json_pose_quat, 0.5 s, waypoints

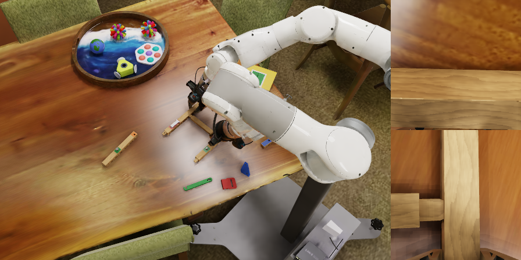R 542 131 18, 23 28 -93, 97 1 24, 22. L 408 156 14, 50 1 -87, -3 100 0, 18. Camera -33 693 1204, 36 -36 -86, -71 -70 0
{"right": {"position": [0.542, 0.131, 0.018], "rotation": [0.016, -0.681, -0.709, -0.182], "gripper": 0.022}, "left": {"position": [0.408, 0.156, 0.014], "rotation": [0.260, -0.013, 0.966, 0.004], "gripper": 0.018}}

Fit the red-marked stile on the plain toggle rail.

{"right": {"position": [0.542, 0.134, 0.018], "rotation": [0.024, -0.676, -0.714, -0.179], "gripper": 0.000}, "left": {"position": [0.409, 0.156, 0.014], "rotation": [0.260, -0.013, 0.966, 0.003], "gripper": 0.000}}
